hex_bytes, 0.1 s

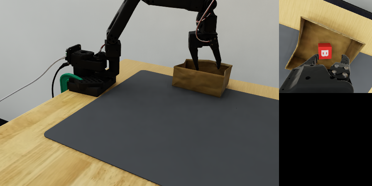R 177 204 600, 10 99 1, 99 -10 -11, 44. Camera 262, 2 44 90, 100 -5 0

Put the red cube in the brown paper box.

80881A73B7B38138009D3
